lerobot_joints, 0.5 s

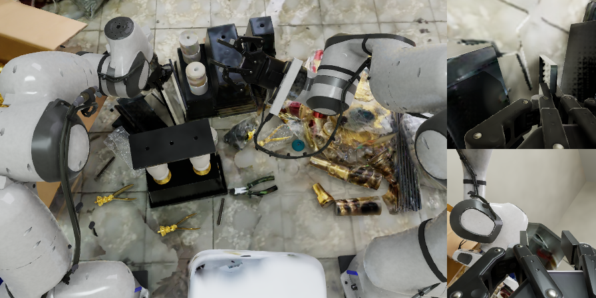R joints -9 15 27 -136 125 91 -18, 508 28 372, 26 89 37, 69 -44 58, 45. L joints 5 25 -16 -121 6 153 144, 600 213 82, 12 -10 -99, 33 -93 14, 8. Camera -31 41 1134, 36 -1 -93, -7 -100 -2
{"right_j1.pos": -9.1, "right_j2.pos": 14.8, "right_j3.pos": 27.0, "right_j4.pos": -136.3, "right_j5.pos": 125.1, "right_j6.pos": 90.8, "right_j7.pos": -18.2, "right_grip.pos": 50, "left_j1.pos": 4.6, "left_j2.pos": 25.4, "left_j3.pos": -16.1, "left_j4.pos": -121.1, "left_j5.pos": 5.7, "left_j6.pos": 153.5, "left_j7.pos": 144.0, "left_grip.pos": 9}

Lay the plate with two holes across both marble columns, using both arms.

{"right_j1.pos": -9.1, "right_j2.pos": 14.8, "right_j3.pos": 27.0, "right_j4.pos": -136.3, "right_j5.pos": 125.1, "right_j6.pos": 90.8, "right_j7.pos": -18.2, "right_grip.pos": 51, "left_j1.pos": 4.2, "left_j2.pos": 25.3, "left_j3.pos": -17.9, "left_j4.pos": -119.0, "left_j5.pos": 4.6, "left_j6.pos": 149.9, "left_j7.pos": 142.9, "left_grip.pos": 0}
